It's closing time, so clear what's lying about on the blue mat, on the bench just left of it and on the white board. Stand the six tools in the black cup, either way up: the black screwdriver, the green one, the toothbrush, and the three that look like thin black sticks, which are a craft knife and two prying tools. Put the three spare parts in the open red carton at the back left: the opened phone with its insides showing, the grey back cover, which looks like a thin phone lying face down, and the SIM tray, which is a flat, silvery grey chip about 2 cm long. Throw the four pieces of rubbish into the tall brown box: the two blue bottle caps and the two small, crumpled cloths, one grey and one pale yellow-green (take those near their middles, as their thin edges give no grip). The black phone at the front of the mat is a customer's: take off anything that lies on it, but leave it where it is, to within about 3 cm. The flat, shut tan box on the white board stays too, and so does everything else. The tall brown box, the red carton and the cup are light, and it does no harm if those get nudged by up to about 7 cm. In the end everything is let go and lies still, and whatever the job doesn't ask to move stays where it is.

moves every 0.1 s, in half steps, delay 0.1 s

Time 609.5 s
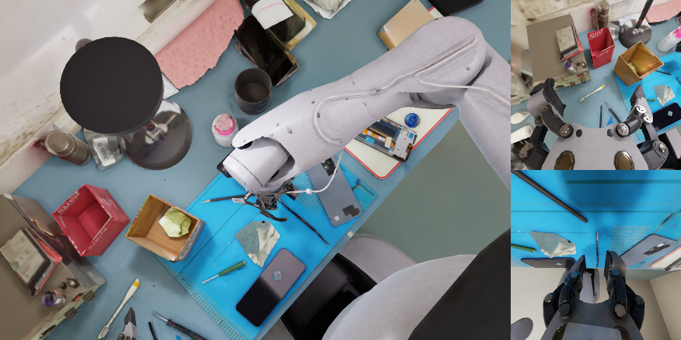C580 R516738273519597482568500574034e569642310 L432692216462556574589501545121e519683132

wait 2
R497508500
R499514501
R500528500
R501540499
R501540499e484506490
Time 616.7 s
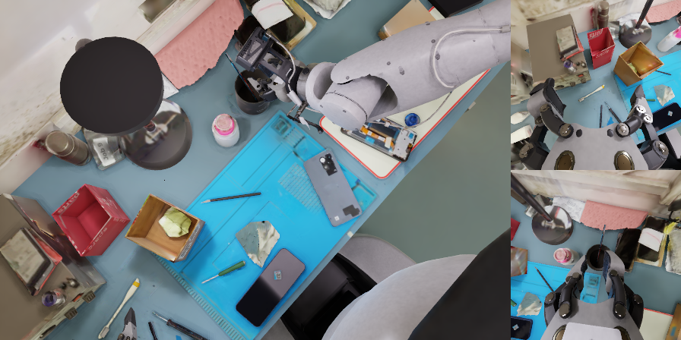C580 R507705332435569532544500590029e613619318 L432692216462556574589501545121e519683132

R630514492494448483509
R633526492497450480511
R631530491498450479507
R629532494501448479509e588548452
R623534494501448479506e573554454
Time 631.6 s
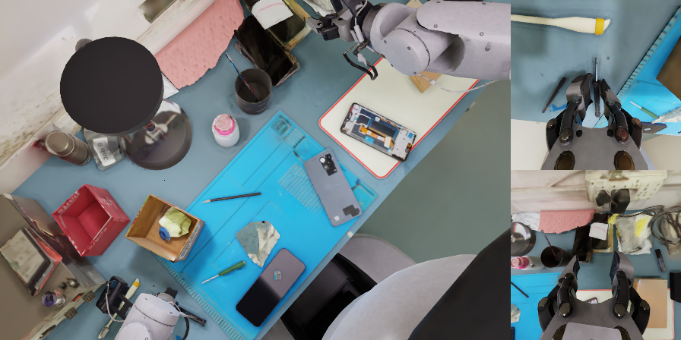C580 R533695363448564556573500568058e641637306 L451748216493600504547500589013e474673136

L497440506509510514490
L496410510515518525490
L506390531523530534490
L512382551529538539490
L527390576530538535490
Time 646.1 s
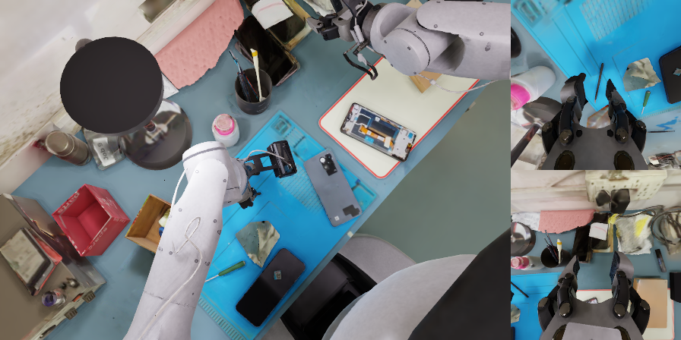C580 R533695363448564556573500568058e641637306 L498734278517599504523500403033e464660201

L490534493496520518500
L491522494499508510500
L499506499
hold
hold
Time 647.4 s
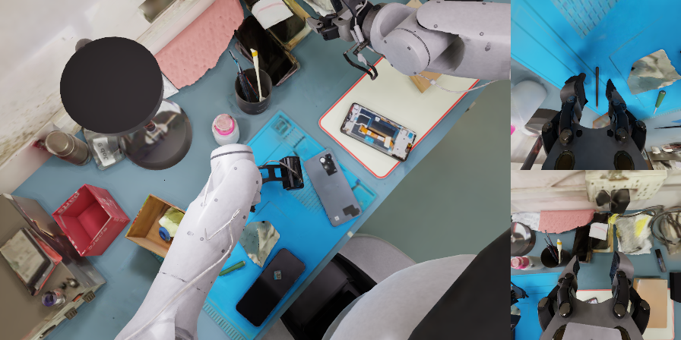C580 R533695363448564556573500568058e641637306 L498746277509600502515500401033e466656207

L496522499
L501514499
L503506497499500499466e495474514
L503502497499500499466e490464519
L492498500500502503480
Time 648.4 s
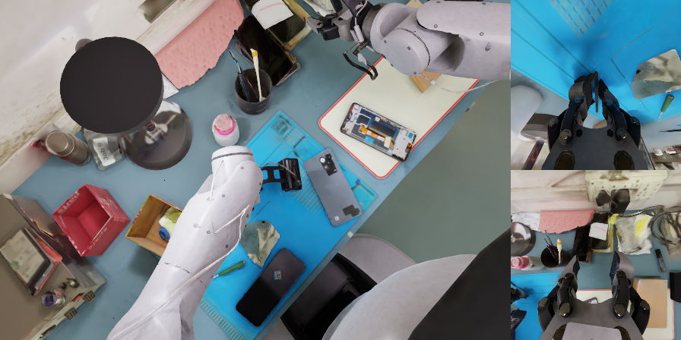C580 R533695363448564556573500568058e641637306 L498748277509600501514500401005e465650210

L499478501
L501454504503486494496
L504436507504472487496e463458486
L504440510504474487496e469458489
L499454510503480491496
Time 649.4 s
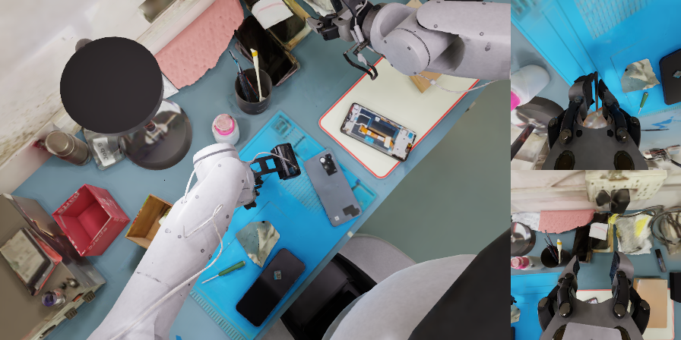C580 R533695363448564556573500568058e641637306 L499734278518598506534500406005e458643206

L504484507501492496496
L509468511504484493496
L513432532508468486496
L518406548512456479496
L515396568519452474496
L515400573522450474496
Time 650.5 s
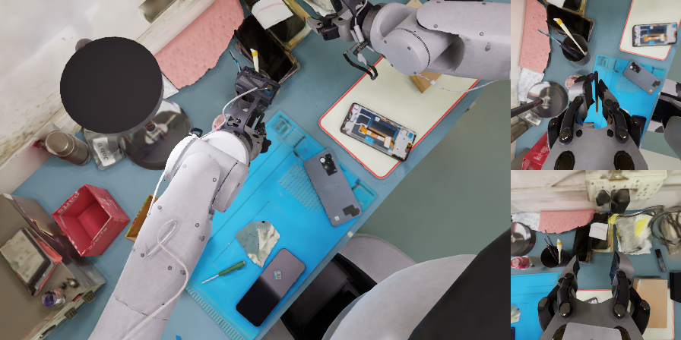C580 R533695363448564556573500568058e641637306 L502697311526576560591501459005e456647201

L501458585537452485496
L500470583537454488496
L496478582535454492496
L491490581537454497496
L493496579538454501496e593560540
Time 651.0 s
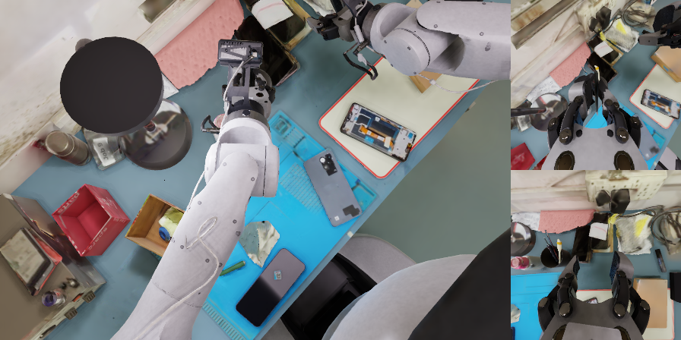C580 R533695363448564556573500568058e641637306 L499688334496547588600501504005e468657206

L493524571535456504496e612562539
L497542564533458504496
L502572527516472501496
L511588494503490500496
L507588482
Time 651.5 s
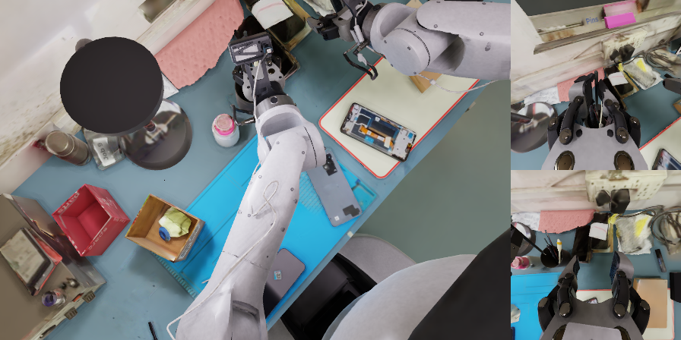C580 R533695363448564556573500568058e641637306 L497700344468525591594500533005e491669213

L510582479
L512570481
L511564483e534520488
L508544489e527514493
L506528491
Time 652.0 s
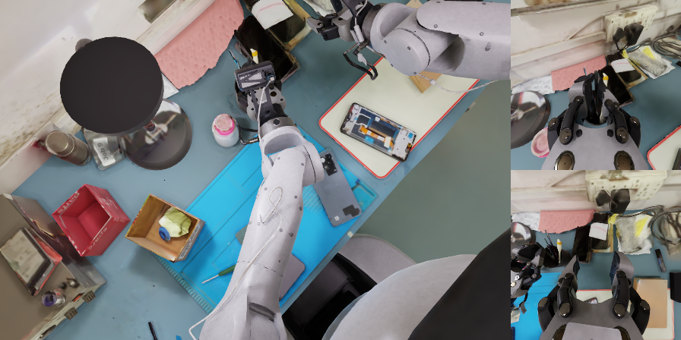C580 R533695363448564556573500568058e641637306 L499714340468526591594500533005e497673210

L503510497501500499526
L504502499501500499526
L503502500499500499519
hold
hold
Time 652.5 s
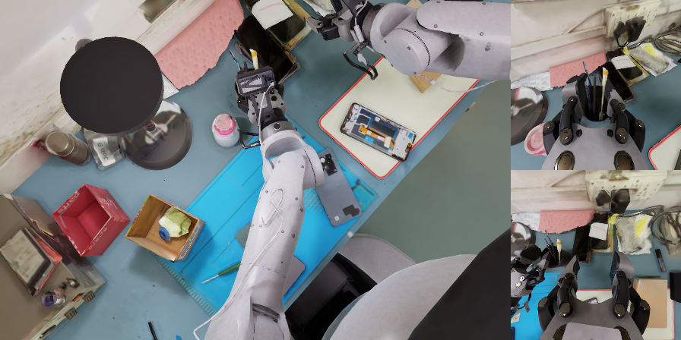C580 R533695363448564556573500568058e641637306 L499716340468526591594500533029e498674209

hold
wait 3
L504492490
L507486482
L509476445494500497500
L509466414487498496500
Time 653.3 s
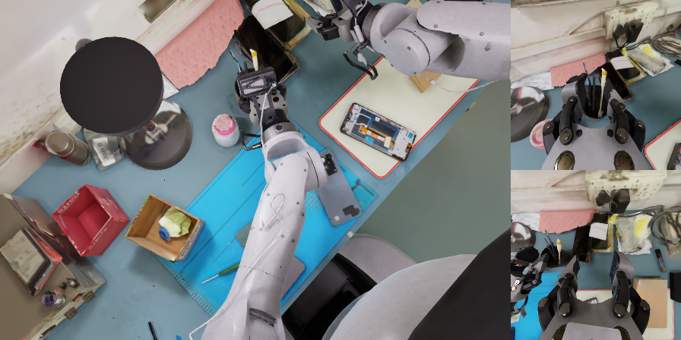C580 R533695363448564556573500568058e641637306 L500711333467530590594500535029e490675203

L497464391482500493500
L485468380476502490500
L467474379473500491500e427500415
L464476379473502491500e445500413
L456490376473498488500
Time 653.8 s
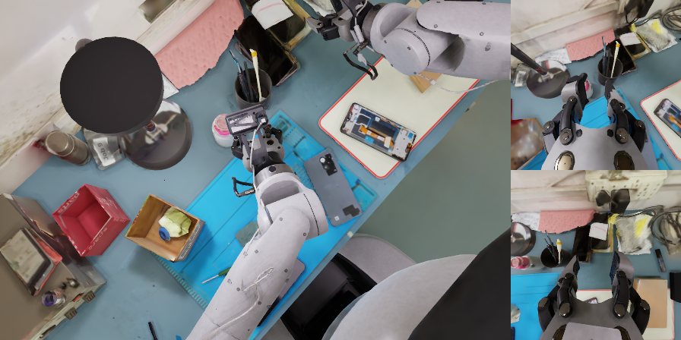C580 R533695363448564556573500568058e641637306 L494706302471554579594499535029e472675184

L451492378473498491500
L450494379473498491500e460486411
L446496383473498491500e479492404
L444508379472498489500
L442510379473498491500
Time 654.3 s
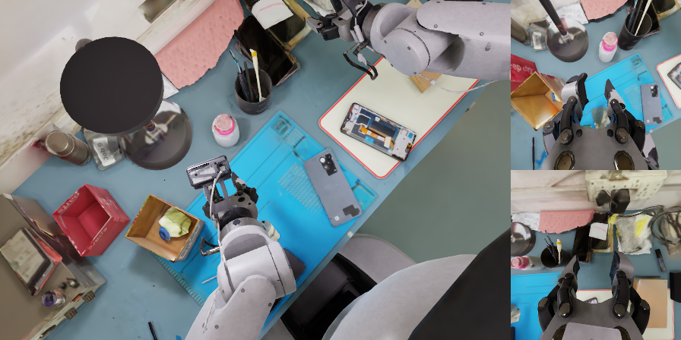C580 R533695363448564556573500568058e641637306 L482706270477575562594499535029e462669161

L440514381473498491500e486470403
L440518381473498491500e494470402
L439526382472496489500
L436528382470496491500
L435532384472496492500
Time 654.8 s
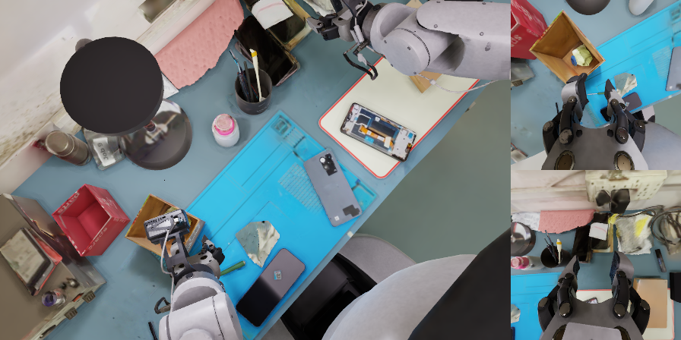C580 R533695363448564556573500568058e641637306 L469711244485589542593499536029e458660141

L435536386474498492500
L433544388474498492505
L430550388473496493505
L433558391474496492500
L435564395474498492500
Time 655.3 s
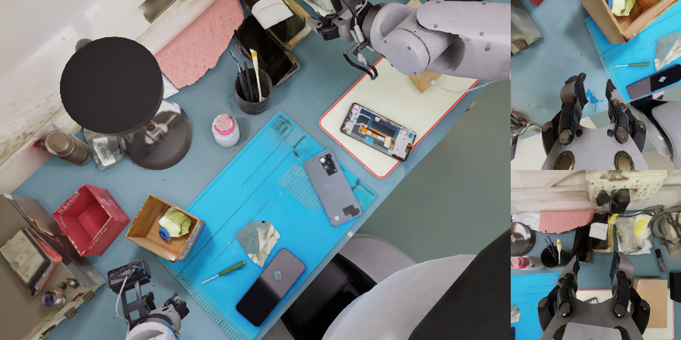C580 R533695363448564556573500568058e641637306 L454723216493597522593499537033e457646127

L443574409476498493500
L452580423482496493500
L475564454490498496500
L491544478e510524501
L501520496e508520500
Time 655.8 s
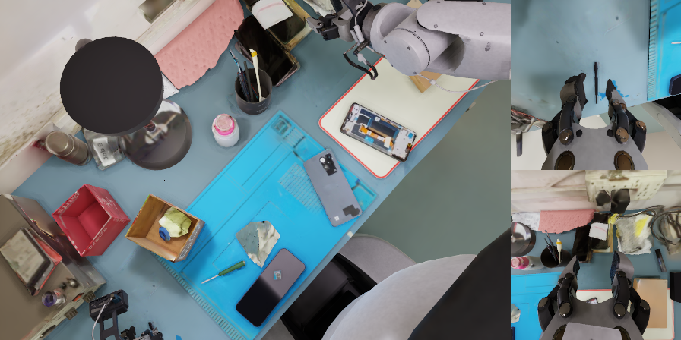C580 R533695363448564556573500568058e641637306 L444739201497600509593500538033e458643124

L501508496
hold
hold
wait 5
L499506499
L499514499
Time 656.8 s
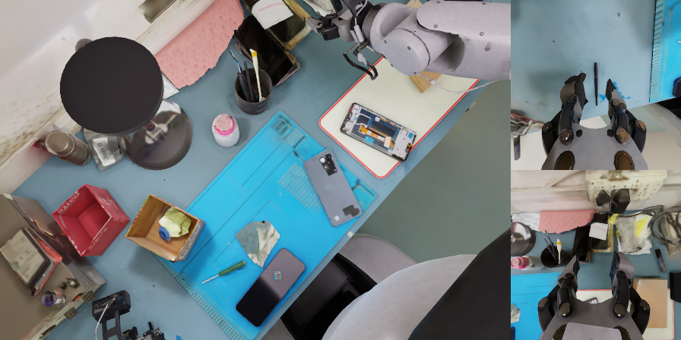C580 R533695363448564556573500568058e641637306 L444740201496600509593500538033e459646124

L500528500
L503540500
L504538499
L504534499
L503522500
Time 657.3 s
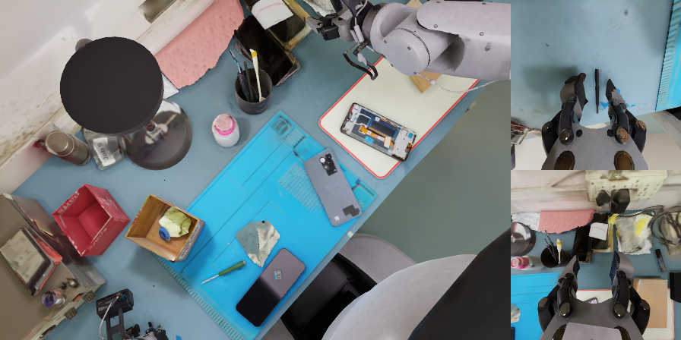C580 R533695363448564556573500568058e641637306 L444748201496600509593500538033e460650125

L504514499
L501504499499500499466
L501502499499500499466
L504502501499500499479
L501500501500500500494
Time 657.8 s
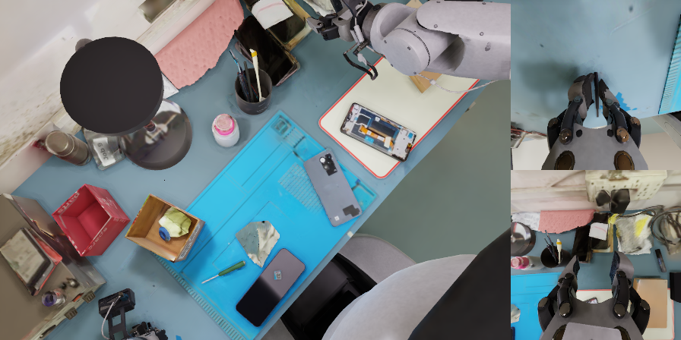C580 R533695363448564556573500568058e641637306 L444749201497600508593500538007e461651126

L501500501500500500494
L503500500500500500494
hold
L501490499
L499480499
L500446506501500501494
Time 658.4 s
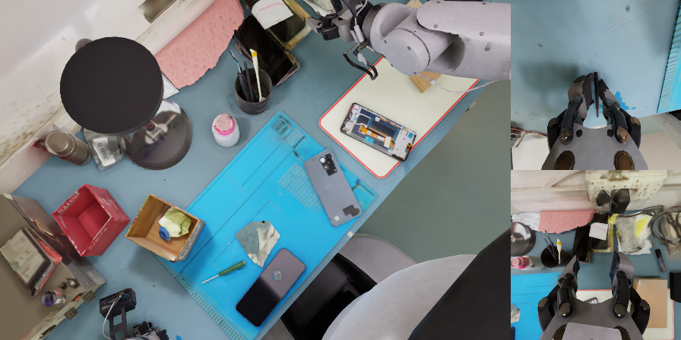C580 R533695363448564556573500568058e641637306 L445746201497600508593499538007e460648125

L503418514506500503494
L513404546516502507494
L527402570521504510494
L538410593526504511494
L536418604530502512494
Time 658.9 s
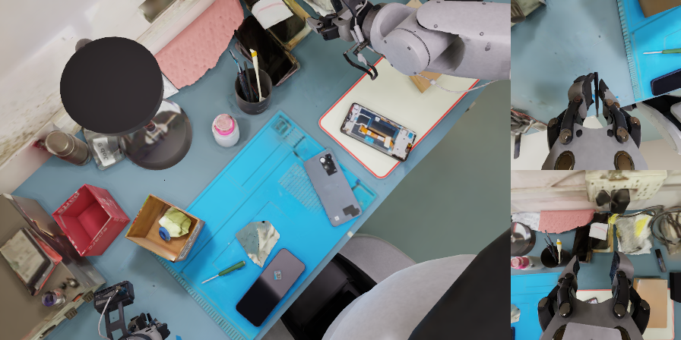C580 R534695363448564556573500568058e641637306 L449725213491597521593500537007e459645125

L541428613531504511494
L541434615530504512494e509570542
L546440620528502511494e509578556
L546442622531502508494
L546446622530502509494
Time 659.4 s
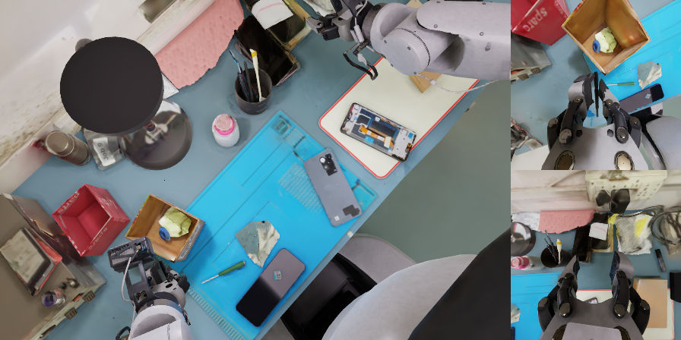C580 R534695363448564556573500568058e641637306 L459710242482587545593500536007e460658136

L544450621528502511494
L547454624528504508494
L544458624528502508494
L541460624527502509494
L544462624527502509494
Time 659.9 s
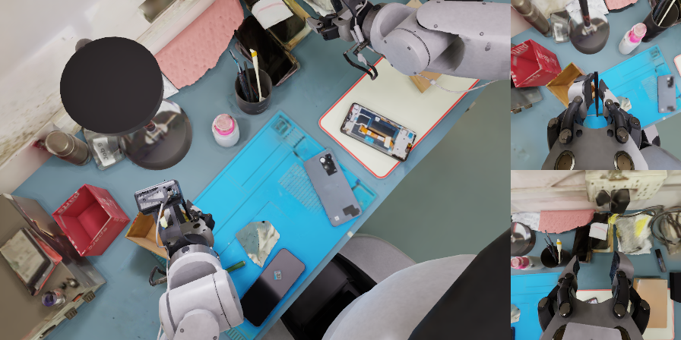C580 R534695363448564556573500568058e641637306 L471698276475569567594500535007e465672160

L543466625527502509494e547542595
L543470625526502508494e555538593
L541474624524500507494
L541476624524502510494
L540478625524502510494
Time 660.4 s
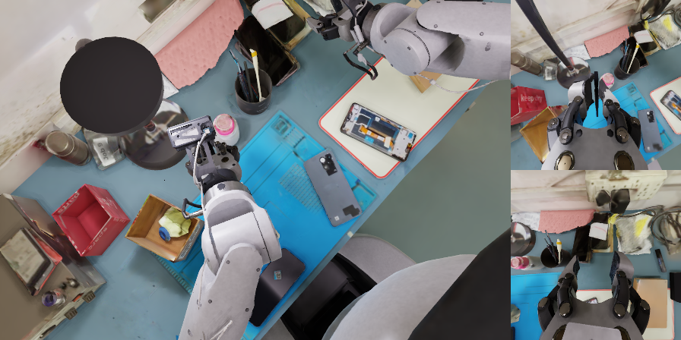C580 R534695363448564556573500568058e641637306 L480691305471551581594500534007e476678181

L540484625523502508494e571508585
L539490627523500508494e578502584
L537500625524500507494
L530518610521500507494
L524534593516500504494
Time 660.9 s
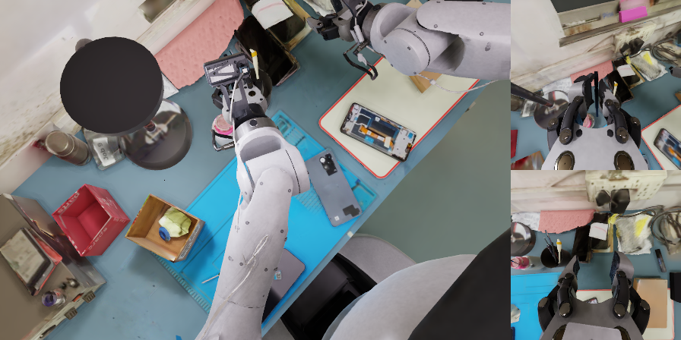C580 R534695363448564556573500568058e641637306 L491690339469528591594500533007e492678201

L511558552507500501494
L497574517
L489584497
L491582494
L494570494
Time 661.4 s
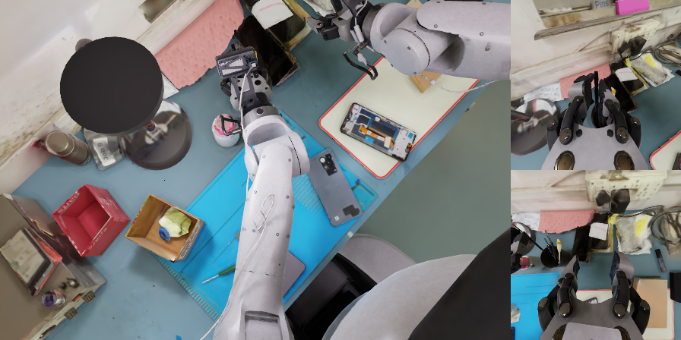C580 R534695363448564556573500568058e641637306 L491706343469526591595500533007e500676208

L496562496
L497542497
L497526497
L499508499500500500524
L500502500500500500524e487494504
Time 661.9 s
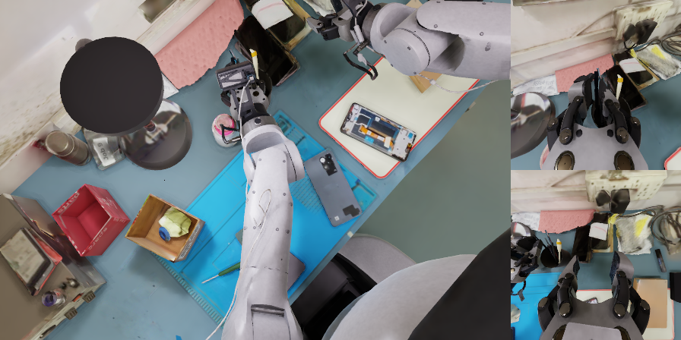C580 R534695363448564556573500568058e641637306 L490716342468527591594499533019e502676209

L500498500500500500518e487496504
L497496503
hold
hold
hold
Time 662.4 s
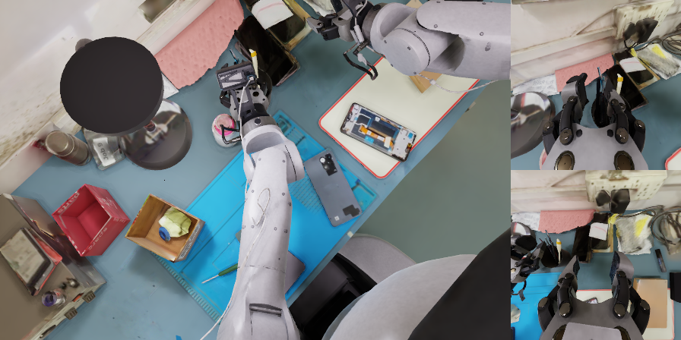C580 R534695363448564556573500568058e641637306 L490716343468526591594500533029e500676207

hold
L504490490
L508484477
L519478440484516496500
L528472410469530492500
L524472384466542495500
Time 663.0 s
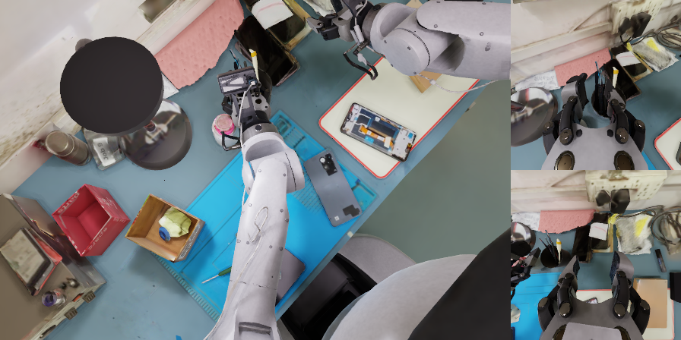C580 R534695363448564556573500568058e641637306 L493712332479539590597500523029e491678198

L526488369463552495500
L509510358460552501500
L499512363463552506500
L491522366463552509505
L487526367463552512505
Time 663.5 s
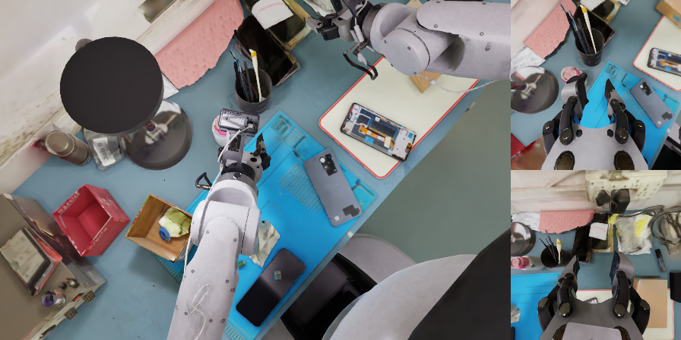C580 R534695363448564556573500568058e641637306 L499714297520569570596499473031e468674177

L482532369463550518505e455466454
L483536372465550522500e467470465
L483538374466550523500
L480540377468550527500
L478544379469550532500
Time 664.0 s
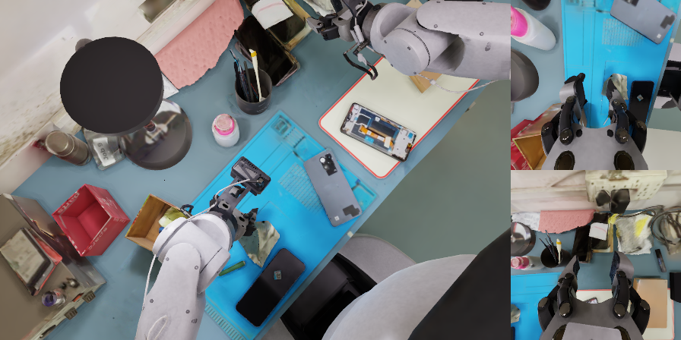C580 R534695363448564556573500568058e641637306 L495725260527592527569500428035e457666167

L480546380469550534500
L481552393475544534500
L483556405481540531500
L491544441488524519500e484478499
L500530472496508507500e482476507
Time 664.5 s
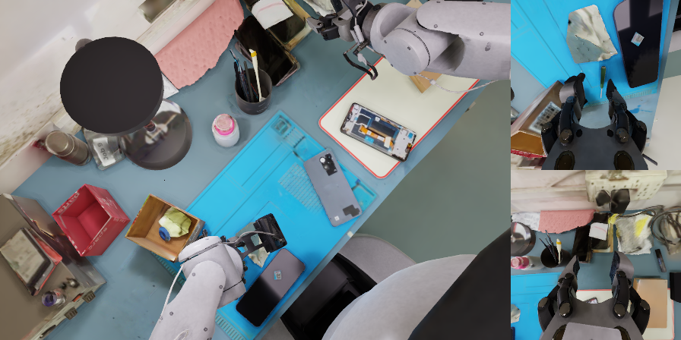C580 R534695363448564556573500568058e641637306 L492737238509599504543500410035e454662165

L493512493
L496504496
hold
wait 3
L499508499
L500516497
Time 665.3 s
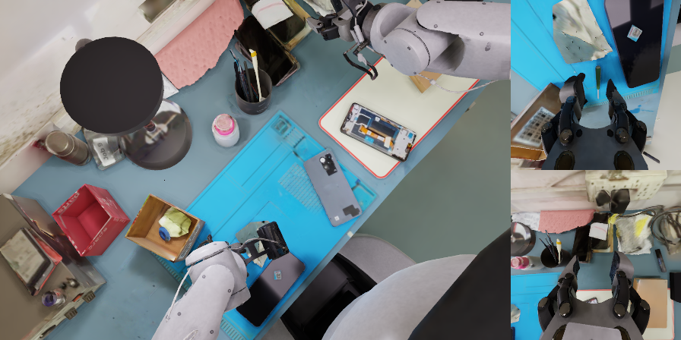C580 R534695363448564556573500568058e641637306 L490739238508600505542501409035e452660166

L501530496
L504540496e500500511
L503538494e499498513
L497532497
L500522500
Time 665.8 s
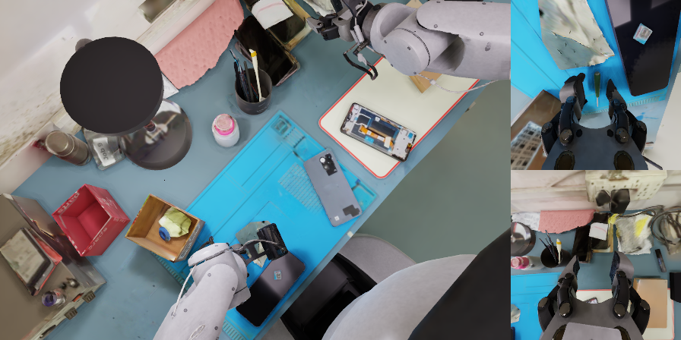C580 R534695363448564556573500568058e641637306 L490746237508600505542501409035e453660167

L503514497
L504506499499500499465
L503502500499500499465
L503500500499502499478
L501500499500502500490
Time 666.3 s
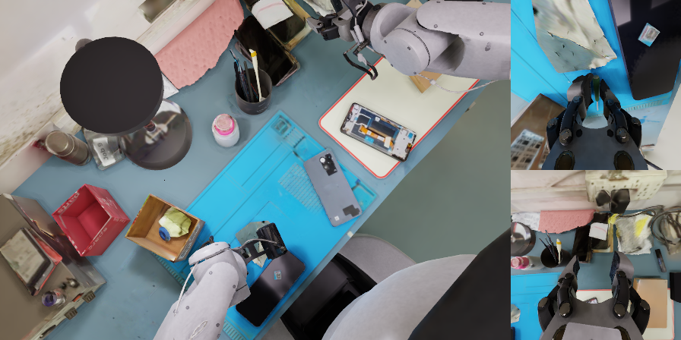C580 R534695363448564556573500568058e641637306 L491748237508600504542500409010e453661167

L500500500500500500491
L501500499500500500491
hold
L500490500
L499478499
L499452513503492494491
